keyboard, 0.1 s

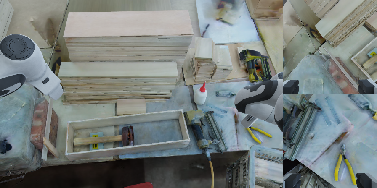R 498 884 457, 0 100 0, 78 0 62, 73. L -360 630 466, -26 91 32, 76 40 -52, 77. Camera 1059, 0 84 55, 100 0 0

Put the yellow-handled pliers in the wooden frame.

R> d14 f2 q1
